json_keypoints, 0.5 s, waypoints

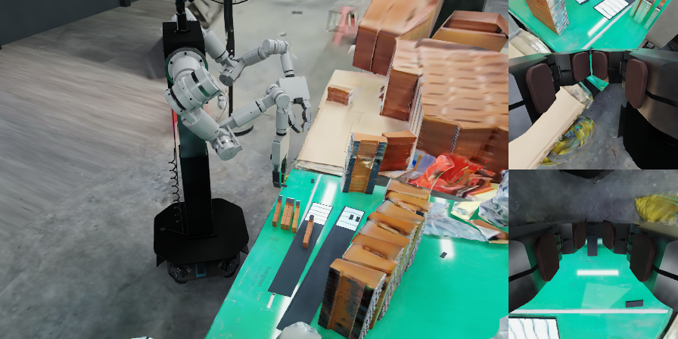R 399 -206 7, 0 0 -100, 53 85 0, 33. L 544 -55 197, 10 -65 -75, -97 -22 7, 13. Base. Camera -32 -1945 1313, 14 81 -56, 98 -17 0
{"right": {"points": [399.4, -206.6, 126.8, 385.3, -228.9, 6.8, 413.3, -183.6, 6.9]}, "left": {"points": [532.5, 23.0, 287.0, 528.4, -58.6, 197.6, 560.1, -51.3, 195.4]}, "base": [0.0, 0.0, 0.000]}

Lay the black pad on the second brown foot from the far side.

{"right": {"points": [398.7, -207.3, 119.2, 384.7, -229.6, -0.8, 412.5, -184.7, -0.8]}, "left": {"points": [532.6, 23.2, 286.9, 528.7, -58.3, 197.5, 560.0, -51.1, 195.4]}, "base": [-0.1, 0.0, 0.000]}
